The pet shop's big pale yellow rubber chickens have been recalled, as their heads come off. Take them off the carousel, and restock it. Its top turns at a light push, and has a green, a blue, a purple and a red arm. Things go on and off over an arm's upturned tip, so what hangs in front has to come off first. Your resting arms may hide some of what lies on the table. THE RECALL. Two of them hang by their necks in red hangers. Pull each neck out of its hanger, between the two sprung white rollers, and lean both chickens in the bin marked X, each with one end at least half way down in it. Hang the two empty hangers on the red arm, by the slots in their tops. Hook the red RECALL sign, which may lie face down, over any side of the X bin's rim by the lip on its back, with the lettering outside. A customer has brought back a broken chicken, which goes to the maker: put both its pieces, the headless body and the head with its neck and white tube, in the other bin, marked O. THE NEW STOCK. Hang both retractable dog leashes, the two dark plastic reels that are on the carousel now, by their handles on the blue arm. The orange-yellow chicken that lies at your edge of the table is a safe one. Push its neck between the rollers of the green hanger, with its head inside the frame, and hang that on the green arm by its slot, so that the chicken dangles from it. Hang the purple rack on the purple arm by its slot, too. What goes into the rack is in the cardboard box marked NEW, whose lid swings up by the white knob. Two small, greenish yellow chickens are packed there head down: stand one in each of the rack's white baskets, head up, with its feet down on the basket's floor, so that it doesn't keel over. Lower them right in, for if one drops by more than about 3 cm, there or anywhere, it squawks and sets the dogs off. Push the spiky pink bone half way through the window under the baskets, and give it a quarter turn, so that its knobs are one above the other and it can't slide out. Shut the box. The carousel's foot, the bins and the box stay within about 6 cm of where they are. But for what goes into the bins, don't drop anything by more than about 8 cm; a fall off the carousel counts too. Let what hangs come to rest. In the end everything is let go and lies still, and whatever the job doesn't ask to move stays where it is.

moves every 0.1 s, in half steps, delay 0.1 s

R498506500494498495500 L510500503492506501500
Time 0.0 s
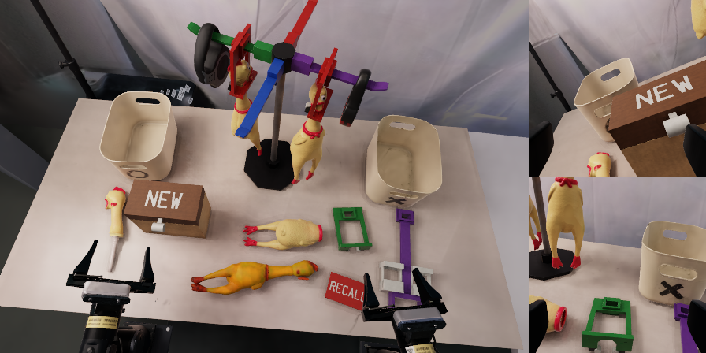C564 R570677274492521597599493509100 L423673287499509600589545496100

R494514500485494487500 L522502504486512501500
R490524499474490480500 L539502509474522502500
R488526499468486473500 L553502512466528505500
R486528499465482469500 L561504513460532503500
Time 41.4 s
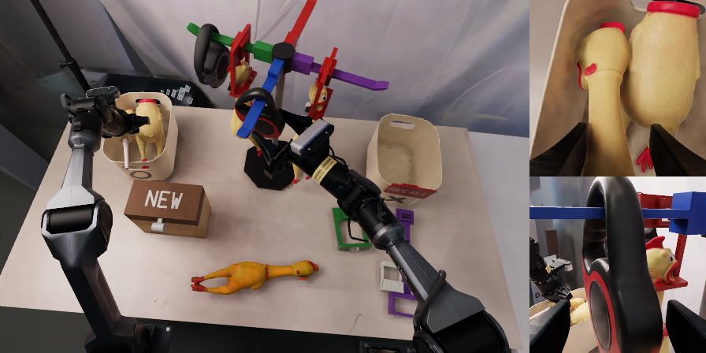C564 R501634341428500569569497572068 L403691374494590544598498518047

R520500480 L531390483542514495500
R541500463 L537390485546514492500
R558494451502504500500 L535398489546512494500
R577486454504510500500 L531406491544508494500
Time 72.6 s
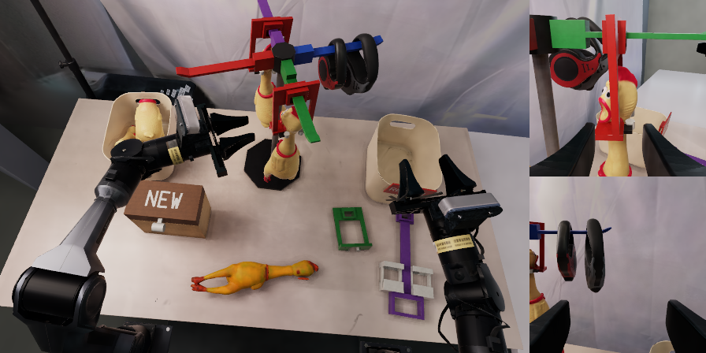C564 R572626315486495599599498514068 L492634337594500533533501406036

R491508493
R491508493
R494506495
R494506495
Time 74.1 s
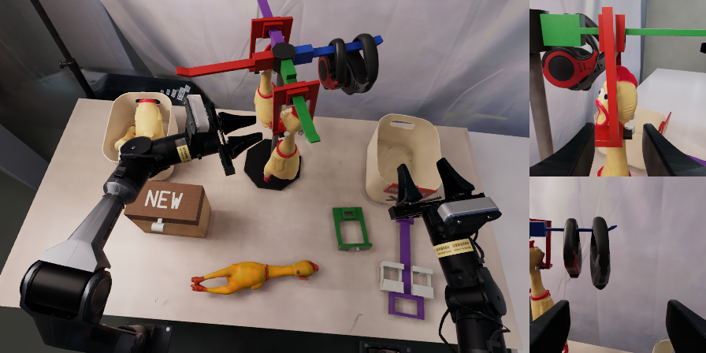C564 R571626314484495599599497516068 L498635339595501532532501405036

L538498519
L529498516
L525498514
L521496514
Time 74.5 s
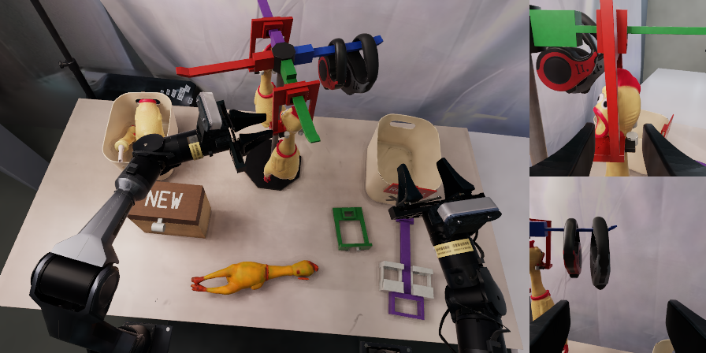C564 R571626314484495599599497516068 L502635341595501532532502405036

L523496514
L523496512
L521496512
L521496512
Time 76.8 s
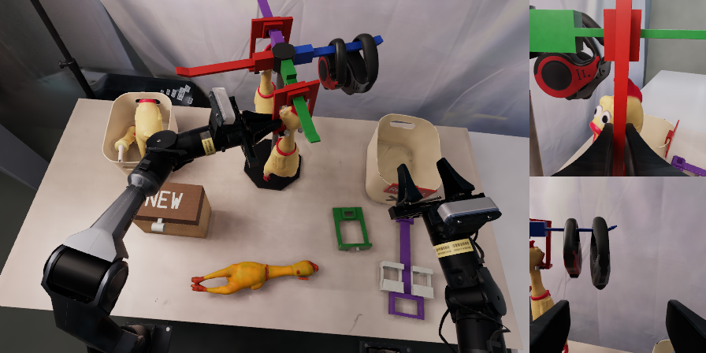C564 R571626314484495599599497516068 L507635343594500533533501406008

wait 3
R500500500500500500490 L500494494
R500500500500500500490 L499486490498500502493
R500500500500500500494 L504488470
L508488451
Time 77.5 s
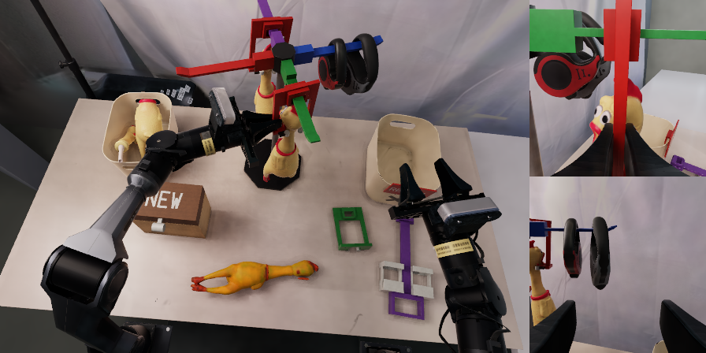C564 R571626314484495599599497516059 L507635343594501534534500406008

L515488435
L518490426
L518488426
L516488426
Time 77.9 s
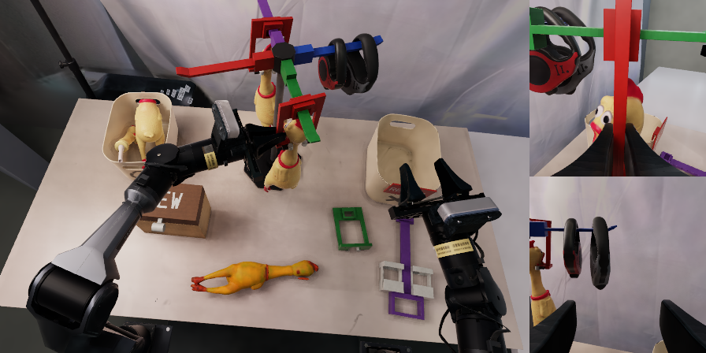C564 R571626314484495599599497516059 L510635331594503534534499406008

L515488435502500496493
L511486443498500496493
L510486451492500495493
L508482455487502493493
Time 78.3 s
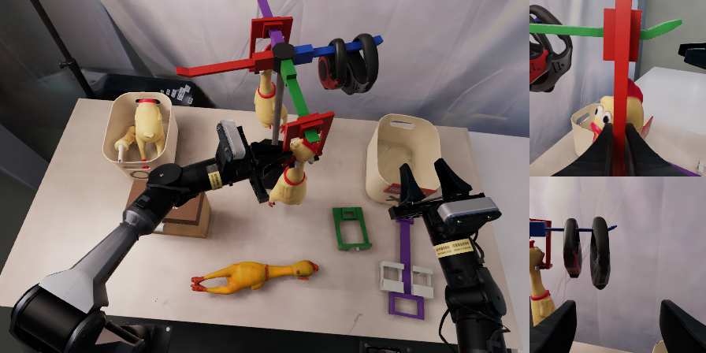C564 R571626314484495599599497516059 L512635323594503534534497406008

L508480455485502491493
L508478455485502491493
L510476453489502493493
L510474453494502495493
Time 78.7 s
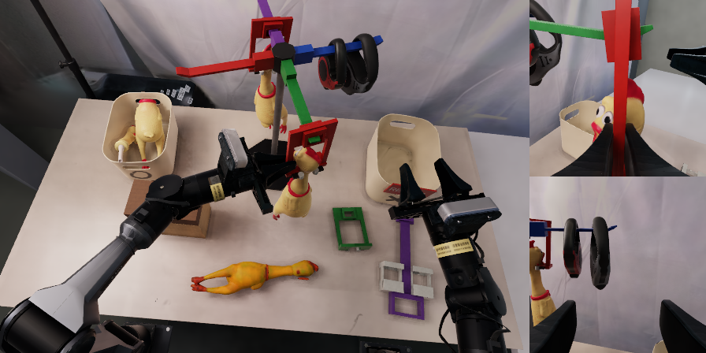C564 R571626314484495599599497516059 L513634317594504534534488407008

R479506494500492500500 L508474453
R461512487500482500500 L508474453
R438518479498472498500 L504476455
R420522474498464498500 L503476458
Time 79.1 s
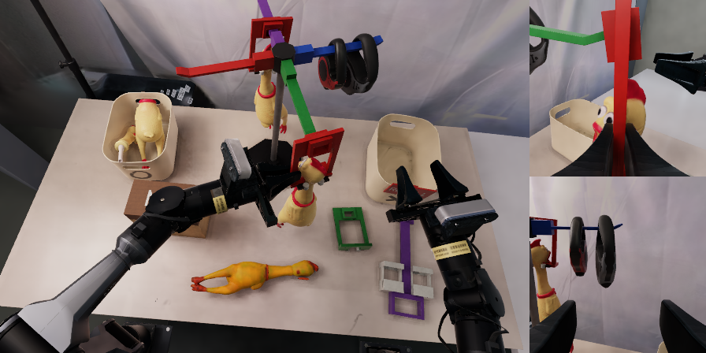C564 R567628312478495597597498522059 L515632310594504534534487407008

R428518478498470498500 L499478468
R428520476498468500500 L479466468504496496493
R426520474498468500500 L459454467506492496493
R432518475498470500500 L455452470506490498493
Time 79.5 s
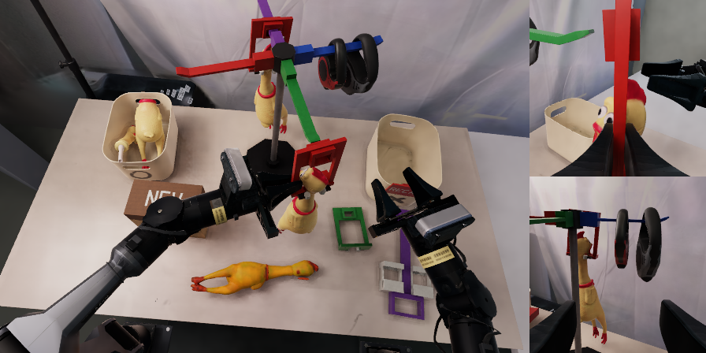C564 R555632309460497592592497540059 L513630305593504536536487408008

R434518475500470500500 L447450466510488499493
R434518477500470500500 L437452465510486501493
R432520477498470498500 L427452464510482501493
R451518486498478498500 L446462474508486499493
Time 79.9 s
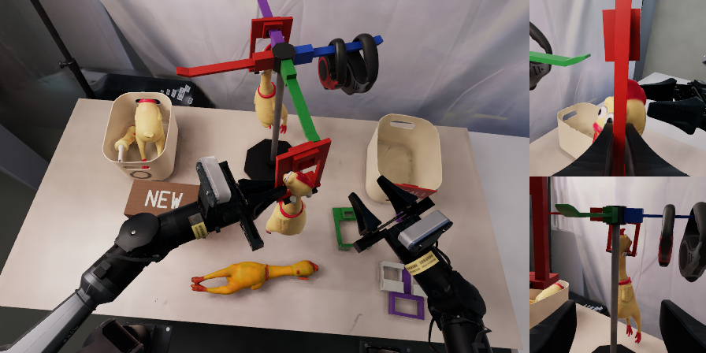C564 R544633304445496584584497555059 L504623299591503542542492410008

R447522484498476498500 L459490493510482499493
R434528481498472498500 L469514509510478501493
R434526481498472498500 L473522514512478503493
R438522483498472498500 L481520514510480501493
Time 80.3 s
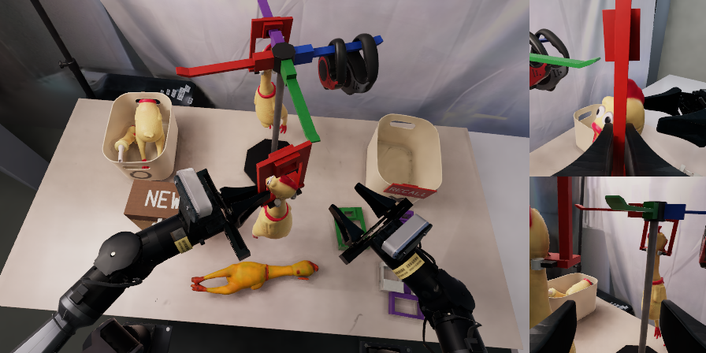C564 R534637301433498575575496567059 L499625299586503552552495415008

R447520486496476500500 L491514511510486499493
R449516486498478500500 L496510506510490499493
R455514488498480500500 L498506506510492497493
R469510492498486500500 L500500504508494497493
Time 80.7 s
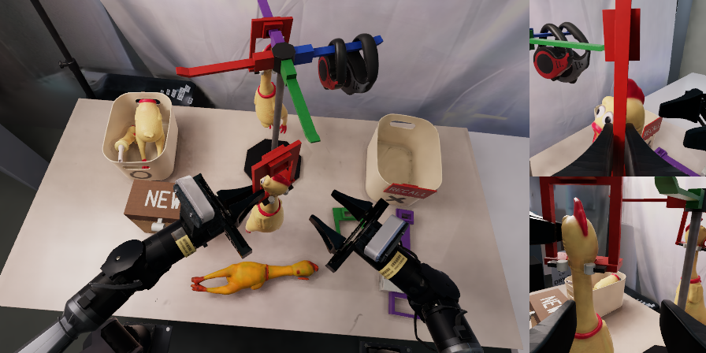C564 R526640298424500565565496576059 L497629301581502558558499419008

R476508496498490500500 L500494502506498498493
R478506498500492500500 L502490498
R478506498500492500500 L504488496
R482506499500492502500 L504490496
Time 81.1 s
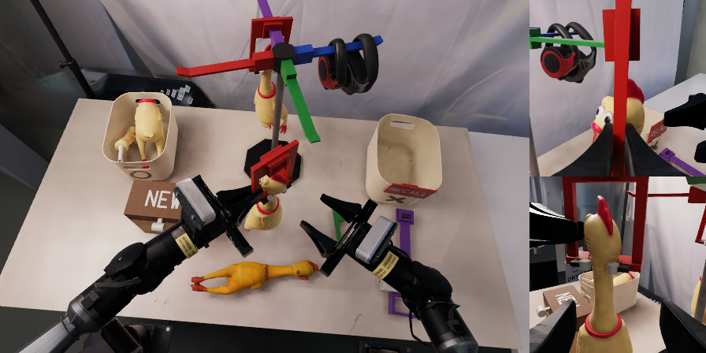C564 R522641297421501561561496579059 L497630302580502560560500420008

R482504499498492502500 L504488496
R482504499498492502500 L504490496
R484502499498494502500 L504490496
R490500501 L504490496
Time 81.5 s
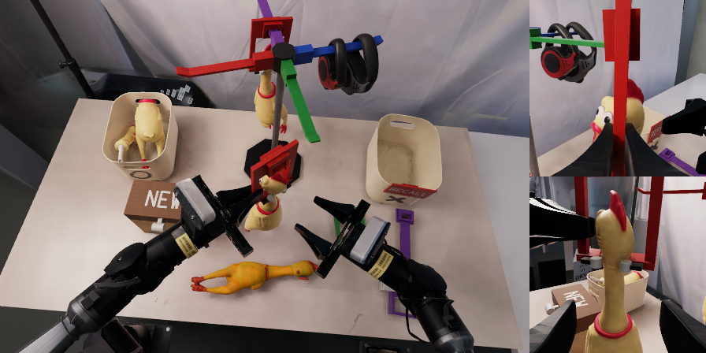C564 R520643296418501558558497582059 L497630302580501560560500420008

R494498502 L502492498
R496498504 L502494498
R496498504 L500494500
R498498506
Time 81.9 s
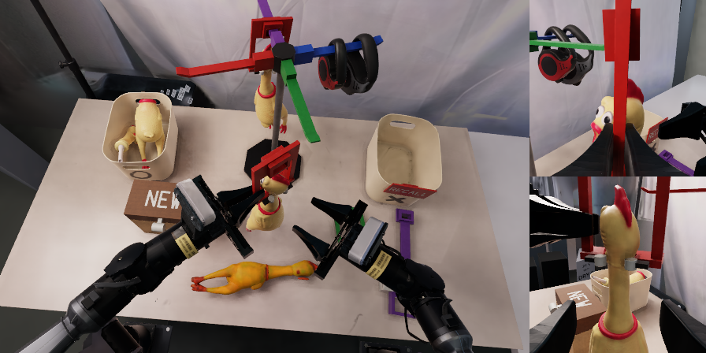C564 R519643295418501557557497582059 L497629301581500559559500419008

R498498506
R498498504
R498496504
R498496502
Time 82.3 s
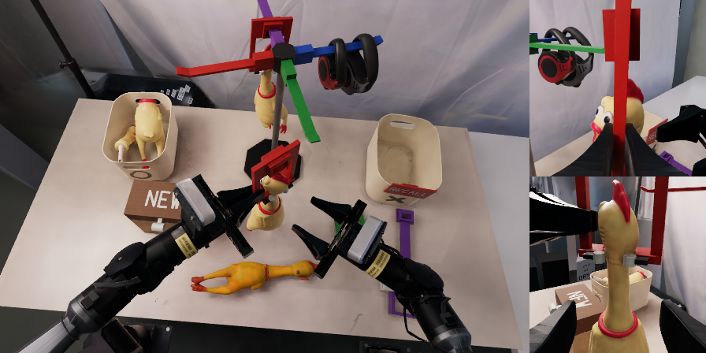C564 R519643296418501557557498582059 L497629301581500559559500419008

hold
R500496500
hold
hold
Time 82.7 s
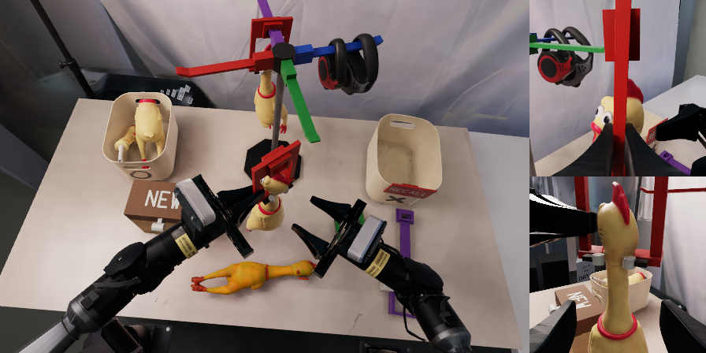C564 R519642296418500557557498582059 L498629301581500559559500419008

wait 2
R485504511
R470508521
R454512532
R455516538
R468514531
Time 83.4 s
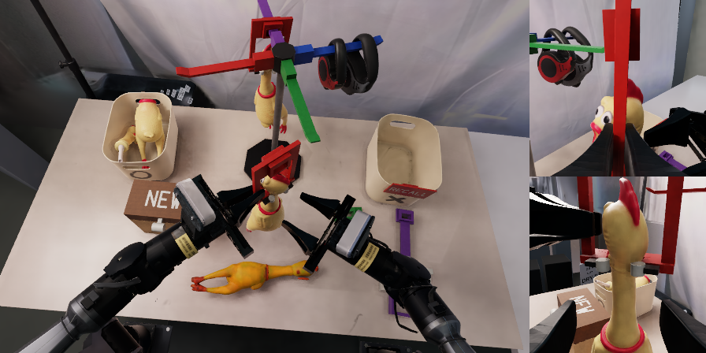C564 R512644300417500556556498583059 L498629301581500559559500419008

R474510528
R476506524
R476506522
R483506517
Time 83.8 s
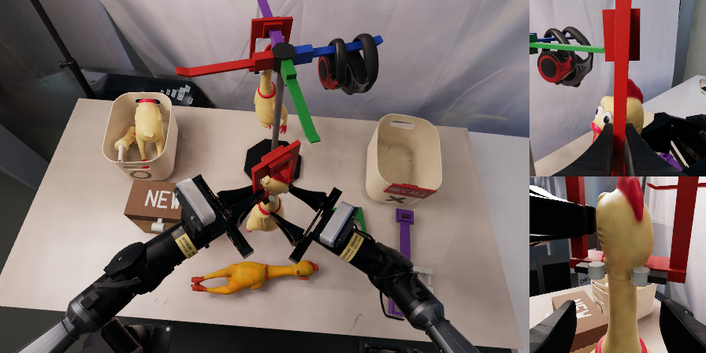C564 R507644303417500556556498583059 L498629301581500559559500419008

R487506515
R487504513
R487504513
R487504513
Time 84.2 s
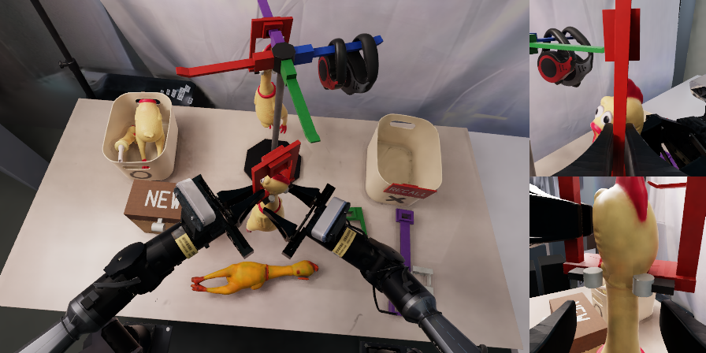C564 R505644305417500556556498583059 L498629301581500559559500419008

R487506513
R489506513
R493506509
R498504506
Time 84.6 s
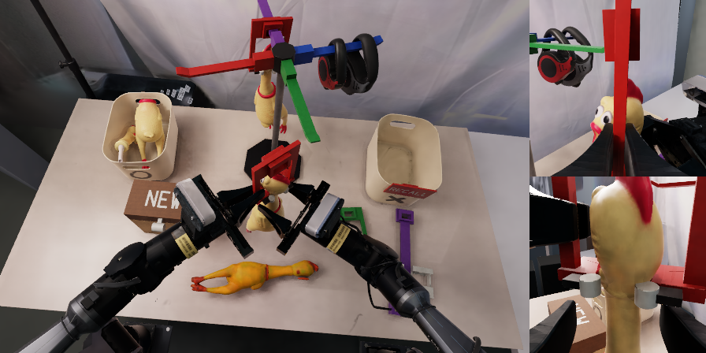C564 R502645307417500556556498583059 L498629301581500559559500419008

R500504504
R500504504
R500506502
R502506502
R502506502
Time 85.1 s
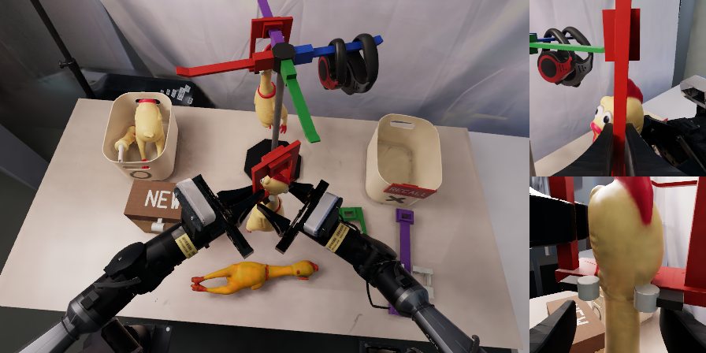C564 R502645307418500557557498582059 L498629301581500559559500419008

R502504502
hold
hold
R500502500502500500460
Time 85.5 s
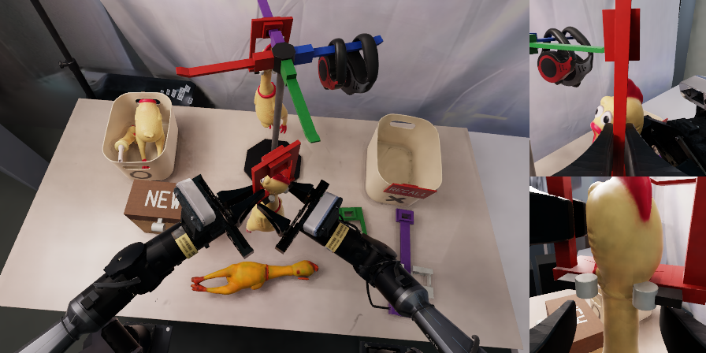C564 R502645307418501557557498582059 L498629301581500559559500419008

R500502500502500500460
R500502498500498500460
R500500498500498500475
R500500498500498500484
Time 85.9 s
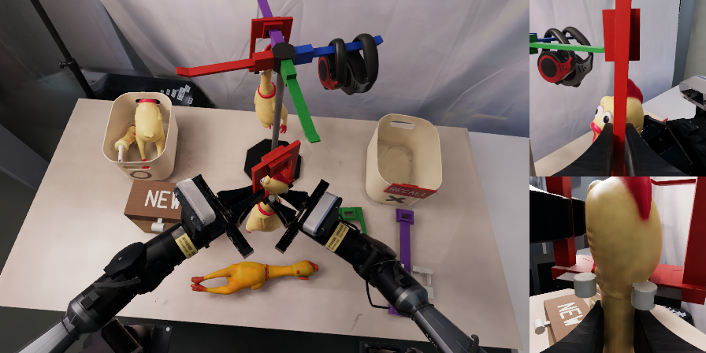C564 R502645307418501557557497582018 L498629301581500559559500419008

R498500496500498500484
R498500496500498500484
hold
hold
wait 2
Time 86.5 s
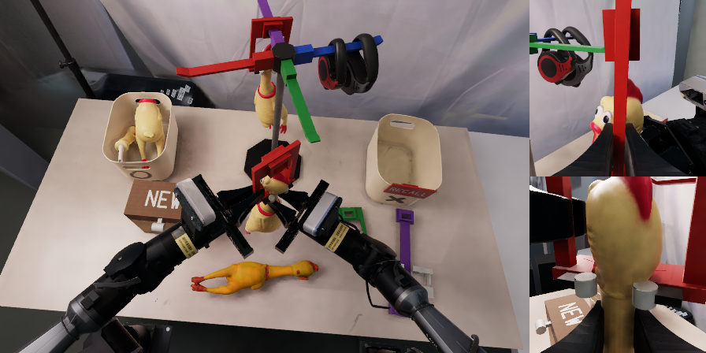C564 R502645307418501557557498582017 L498629301581500559559500419008

L495506508
L487512517
L480512530
L471512538
L475510536500494504493
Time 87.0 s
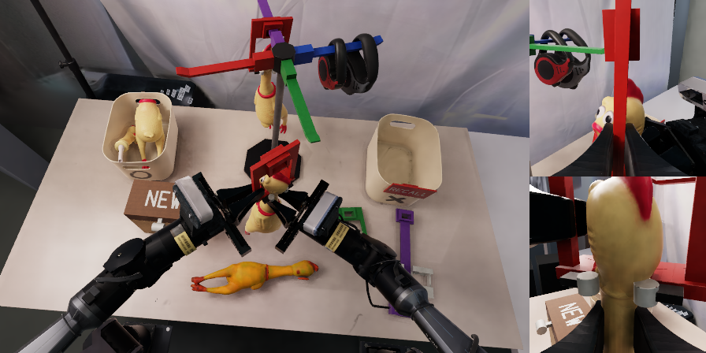C564 R502645307418501557557498582017 L497629302583498555555500417008

L469510541500492504493
L466508547498488504493
L462508551498486504493
L464506547498484504493
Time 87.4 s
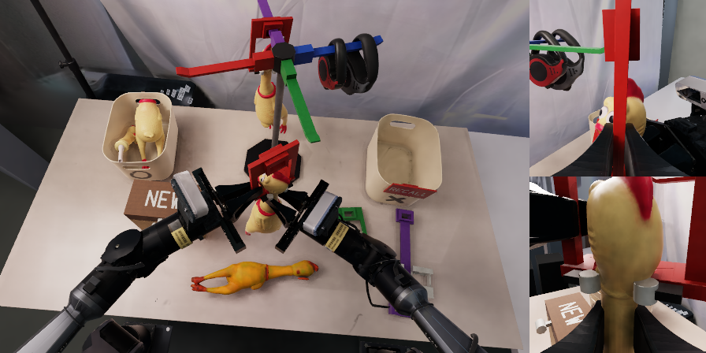C564 R502645307418501557557498582017 L497629303586498550550500414008

L462506551498482504493
L458506556498478504493
L457508560498478504493
L453508562498476504493
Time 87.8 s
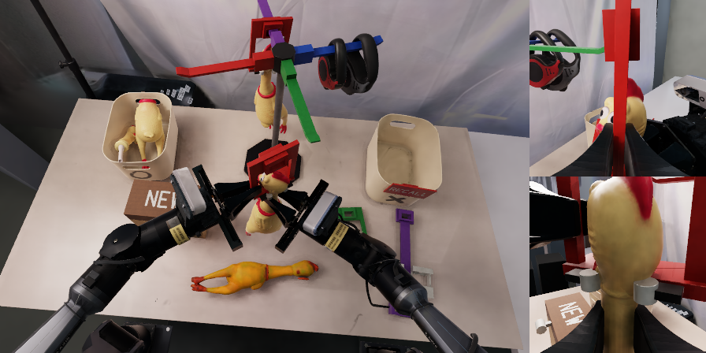C564 R502645308418501557557498582017 L496629304588498548548501412008

L451508566498474504493
R502496498 L451506564496474504493
R502496498 L453506564496472504493
R502498496 L453508562496470504493
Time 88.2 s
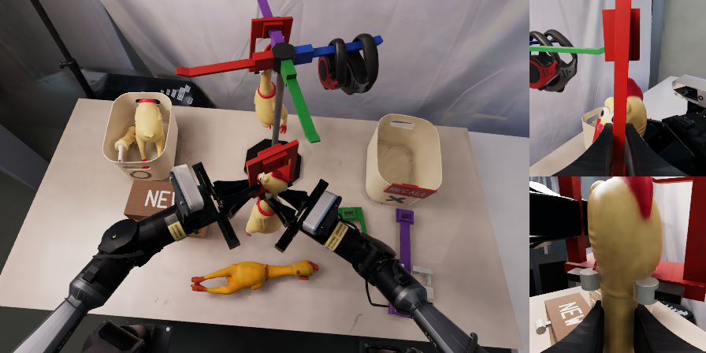C564 R502645308418501557557498582017 L496629304589498545545500411008

R502498496 L455508562498470504493
R502498496 L455508562498470504493
R502498496 L455508562498470504493
R502498496 L455510562498470504493
R502498496 L455510562498470504493
R502498496 L455508560498470504493
R502498496 L451510566498468504493
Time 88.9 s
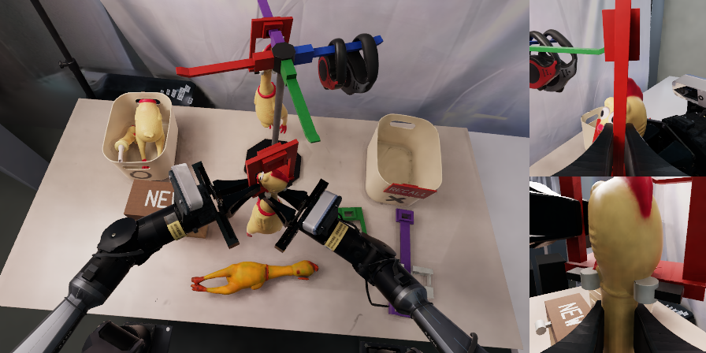C564 R502645308418501557557498582017 L496629304589497545545500411008

R502498496 L448510570498468504493
R502498496 L448512570498470504493
R502498496 L444512575498468506493
R502500496 L442512579498468506493
R502498496 L442512581496466506493
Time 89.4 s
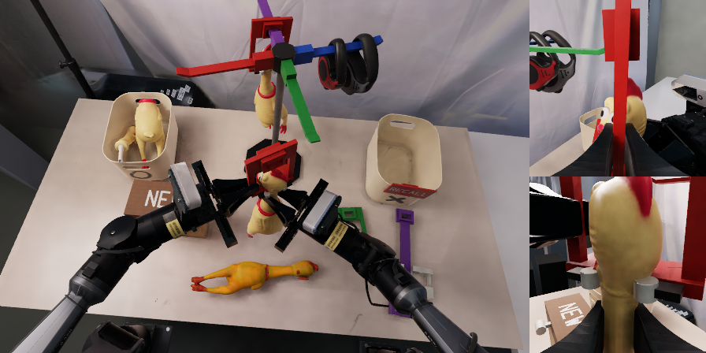C564 R502645308418501557557498582017 L495629305590497543543501410008

R502498496 L444512579496464504493
R502498494 L444510577496464504493
R502496494 L444512577496464506493
R502498494 L444510577496464504493
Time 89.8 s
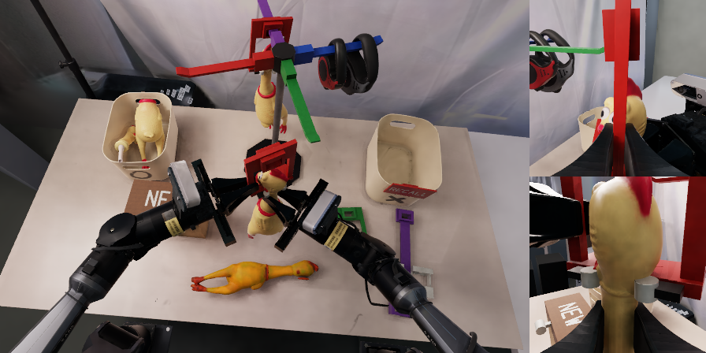C564 R502645308418501557557499582017 L495629305591497542542500409008

R502496494 L444510577496462504493
R502498494 L446510575498462504493
R502498496 L446512575498462504493
R504496496 L446512575498462506493
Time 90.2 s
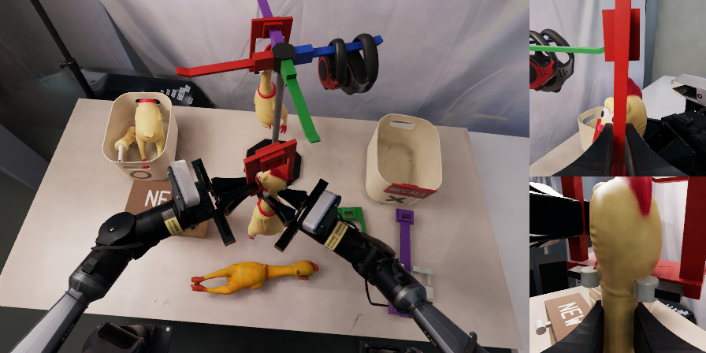C564 R502645308418501557557499582017 L495629305591497542542501409008

R504498496 L446518575496456504493
R502498494 L448524572496452504493
R502498494 L446528573496448504493
R502498494 L444530573495448506493
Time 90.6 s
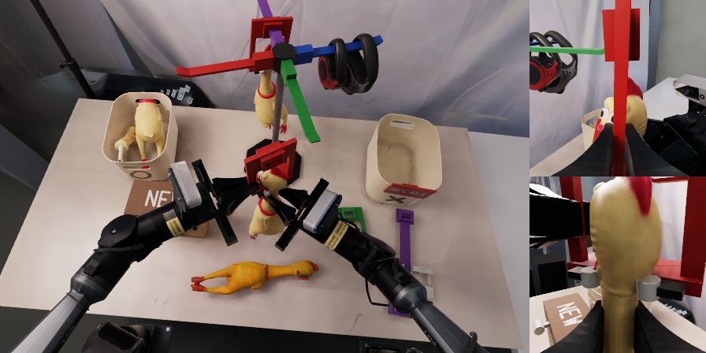C564 R503646308418501558558499582017 L496630306589496546546501411008

R499496492 L440528577495452506493
R499494492 L436524579495458508493
R499494490 L438522573495462508493
R499496492 L462516545494478504493
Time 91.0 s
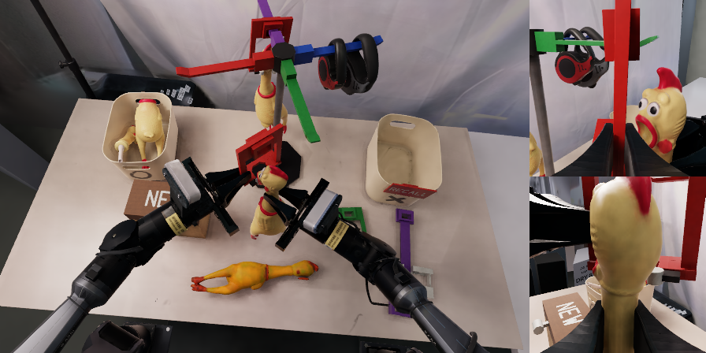C564 R502646308418502557557498582017 L488632315577499563563502423008

R502492498 L489510515496492500493
R502490500 L495508508
R502492502 L495510506
R502494502 L495510508
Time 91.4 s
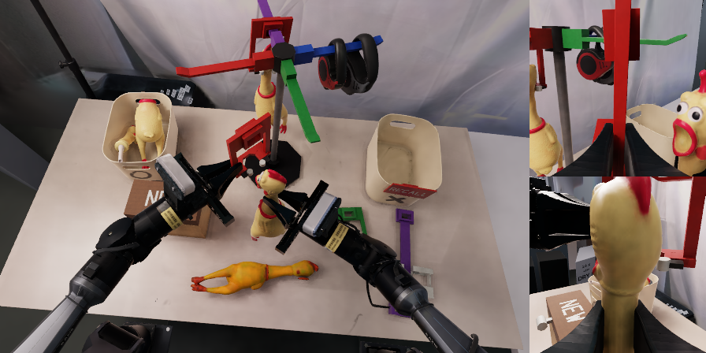C564 R502646307417501556556497583017 L487632316576498564564501424008

R502496504 L496510506
R500498504 L496510504
L498508502
L498506502
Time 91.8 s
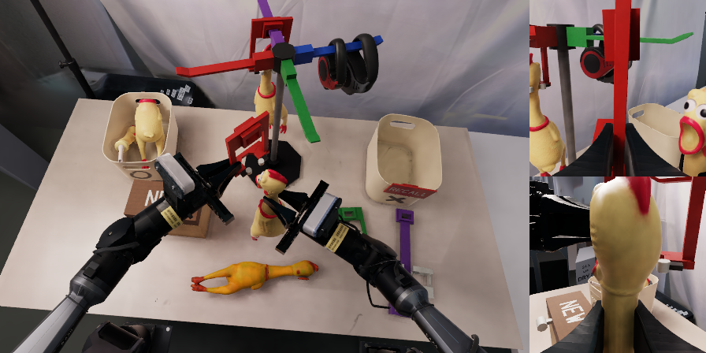C564 R502646307418501557556497582017 L486632317575499566566501425008

L500504500
L500504500
hold
hold
hold
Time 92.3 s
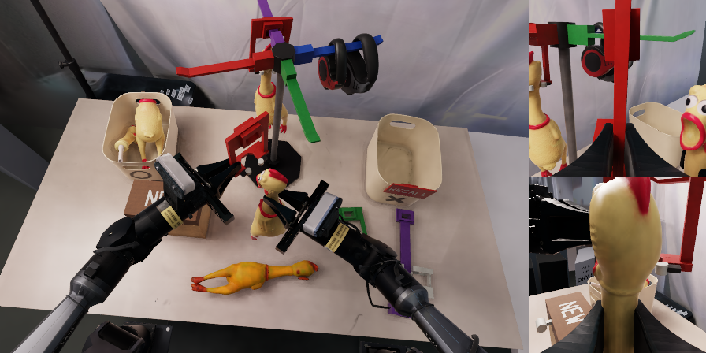C564 R502645307418501557557497582017 L486633317575500566566501425008

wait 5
L478500482
L455500462
L439498445
L437492435
L440492433
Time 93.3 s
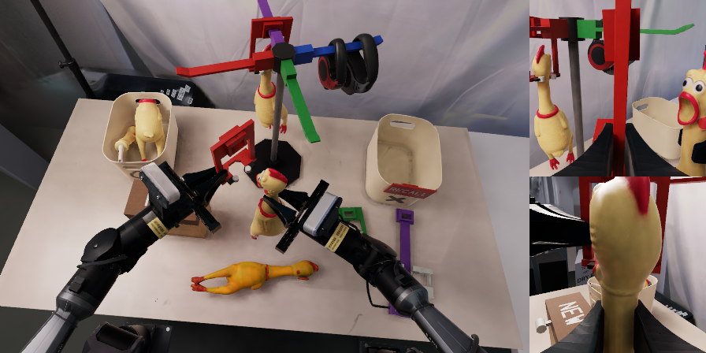C564 R502645307418501557557497582017 L477634311574500567567501426008

R507490493500506500490 L435494441502498500493
R513482485500514500490 L430496448502492502493
R515480483502514500490 L441496461502490502493
R526472474500522502490 L449494486504478500493
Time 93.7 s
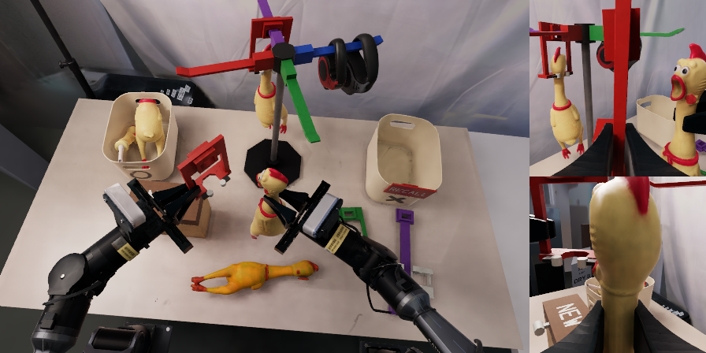C564 R503642305421500561561497579017 L465633303570500571571503430008

R535466467500530502490 L453494510506466500493
R549462464500536504490 L446492528508454499493
R558462469500536504490 L437490543508448499493
R571466480498536506490 L441490543506452500493
